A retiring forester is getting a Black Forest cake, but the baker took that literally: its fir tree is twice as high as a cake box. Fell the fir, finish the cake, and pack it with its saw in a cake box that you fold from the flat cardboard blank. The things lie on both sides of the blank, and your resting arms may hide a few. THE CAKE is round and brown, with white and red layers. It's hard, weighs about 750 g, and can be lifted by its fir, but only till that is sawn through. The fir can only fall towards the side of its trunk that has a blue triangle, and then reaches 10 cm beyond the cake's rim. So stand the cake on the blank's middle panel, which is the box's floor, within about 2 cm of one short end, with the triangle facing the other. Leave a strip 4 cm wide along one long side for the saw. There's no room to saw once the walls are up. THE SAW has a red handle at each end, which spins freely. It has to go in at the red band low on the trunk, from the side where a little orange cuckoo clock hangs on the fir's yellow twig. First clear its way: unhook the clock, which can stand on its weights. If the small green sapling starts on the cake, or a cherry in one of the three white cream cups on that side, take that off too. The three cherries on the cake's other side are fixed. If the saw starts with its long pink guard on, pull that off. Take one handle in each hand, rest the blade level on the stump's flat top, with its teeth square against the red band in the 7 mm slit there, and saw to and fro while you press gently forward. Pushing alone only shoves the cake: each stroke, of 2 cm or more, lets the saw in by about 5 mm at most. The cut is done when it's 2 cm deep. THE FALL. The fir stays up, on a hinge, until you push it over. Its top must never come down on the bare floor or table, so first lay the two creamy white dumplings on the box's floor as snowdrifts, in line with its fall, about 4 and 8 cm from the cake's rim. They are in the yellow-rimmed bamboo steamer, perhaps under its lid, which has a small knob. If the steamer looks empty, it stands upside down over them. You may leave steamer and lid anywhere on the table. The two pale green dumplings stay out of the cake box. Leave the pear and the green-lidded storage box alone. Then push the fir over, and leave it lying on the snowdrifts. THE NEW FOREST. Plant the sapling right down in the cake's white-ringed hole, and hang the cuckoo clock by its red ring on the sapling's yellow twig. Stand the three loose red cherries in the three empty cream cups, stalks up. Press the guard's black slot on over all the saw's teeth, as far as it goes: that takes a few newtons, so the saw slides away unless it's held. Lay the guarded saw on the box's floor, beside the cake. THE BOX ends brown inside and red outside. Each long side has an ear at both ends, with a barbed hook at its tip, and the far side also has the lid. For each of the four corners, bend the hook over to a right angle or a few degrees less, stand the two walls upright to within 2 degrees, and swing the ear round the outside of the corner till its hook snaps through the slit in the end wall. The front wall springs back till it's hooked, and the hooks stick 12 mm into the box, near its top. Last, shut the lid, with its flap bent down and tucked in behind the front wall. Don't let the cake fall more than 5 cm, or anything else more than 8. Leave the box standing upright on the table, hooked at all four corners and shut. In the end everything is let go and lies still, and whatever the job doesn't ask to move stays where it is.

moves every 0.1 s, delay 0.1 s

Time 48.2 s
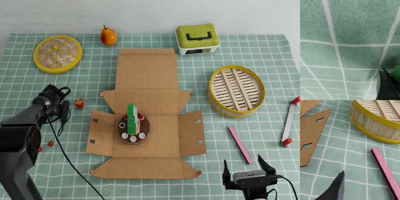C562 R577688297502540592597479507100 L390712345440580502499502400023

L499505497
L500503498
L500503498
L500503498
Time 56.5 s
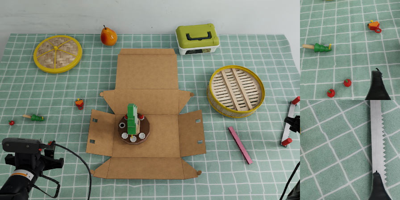C562 R636693328524586546589500454039 L427668305499559581599509495035

L502492498508495492500
L501494500506496494500
L500496502505497495500
L499498503503498497500
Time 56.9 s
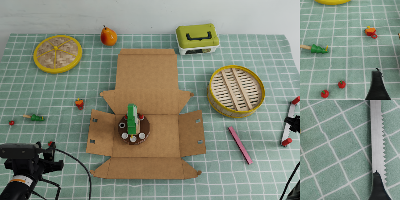C562 R636693328524586546589500454039 L427666303500554584600503498035

L499498504503499499500
L499498504
L499498504
L499498503
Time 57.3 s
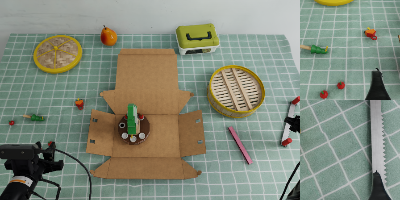C562 R636693328524586546589500454039 L427666303500553585600502498035

L500499502
hold
hold
hold
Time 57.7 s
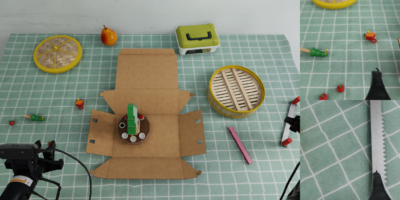C562 R636693328524586546589500454039 L428665304500552586600502499035

hold
R502508505
R504516510
R507526517
R509529522502499498500
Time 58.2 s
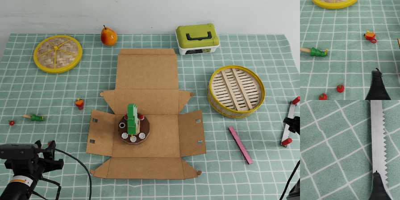C562 R637697328523587544588500453039 L428665304500552586600501499035

R508521520503499498500
R507517518503500498500
R507515516503500498500
R506514516502500498500
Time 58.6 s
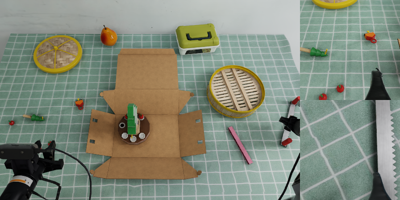C562 R640706333523586545589500454039 L428665304500552586600501499035

R506513514
R504508511
R504506509
R503505508
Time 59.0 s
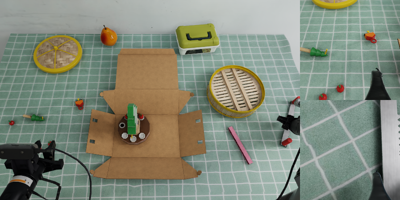C562 R641711336523586545589500454039 L428665304500552586600501499035

R503505508
R503505508
R503505508
R503504508
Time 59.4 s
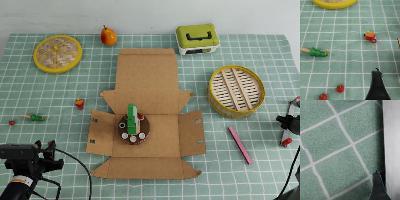C562 R642714338523586545589500454039 L428665304500552586600501499035

R502502506
R501500504
R500500503
R500500502
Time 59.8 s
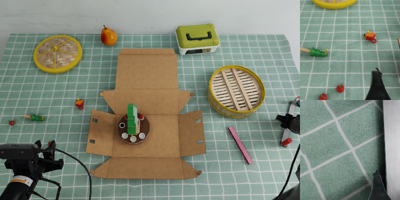C562 R642714339524586546589500454039 L428665304500552586600501499035

R500500502
R500500502
hold
hold
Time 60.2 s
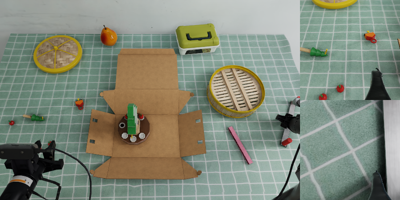C562 R643714340524585546589500454039 L428665304500552586600501499035

hold
hold
hold
R499500500501500500462
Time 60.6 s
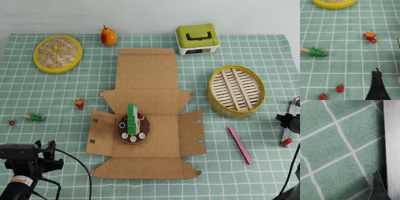C562 R643714340524585546589500454039 L428665304500552586600501499035

R499500500501500500462
R499501499500500500478
R500501499500500500480
R500501498500500500480
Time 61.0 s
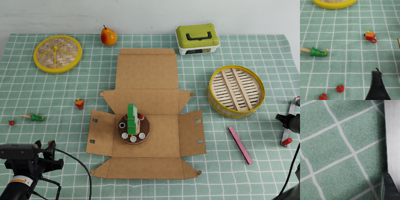C562 R643714340524585547589500455022 L428665304500552586600501499035

R500501499500500500480
R500492499
R499484499
R499471499
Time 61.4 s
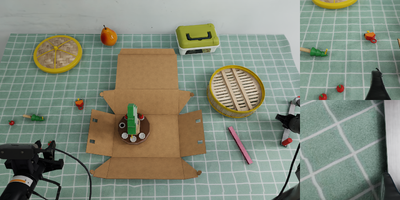C562 R642714340524585547589500454022 L428665304500552586600501499035

R499458501
R501457502
R501462502
R501475501
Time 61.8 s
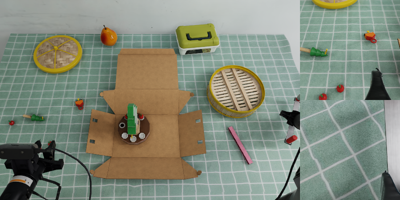C562 R642705340524585546589500454022 L428665304500552586600501499035

R501484501
R501489502
R501489503
R502489503
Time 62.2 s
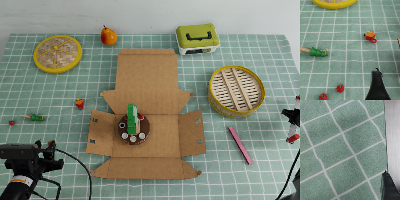C562 R642702339523586546589500454022 L428665304500552586600501499035

R502489503
R502491502
R501495501
R500498500
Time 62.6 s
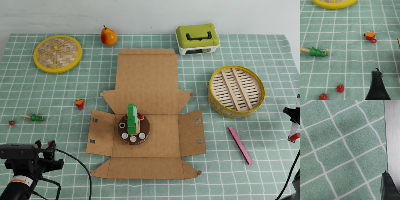C562 R642700340524585547589500455022 L428665304500552586600501499035

hold
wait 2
R491499498500497500490
R482498495499494500490
R474498492498490500490
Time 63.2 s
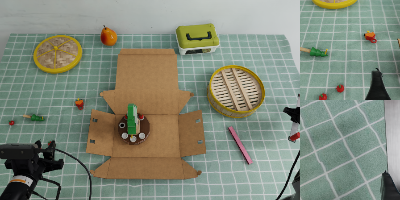C562 R642699340524585547590499456022 L428665304500552586600501499035

R468499490498489501490
R462499488498486501490
R458498486498485501490
R463499487498486501490
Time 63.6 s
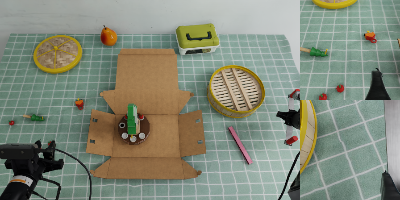C562 R632697337518585549595498468022 L428665304500552586600501499035

R462499487498486501490
R460499487498485501490
R461500487498485501490
R459500486498484501490
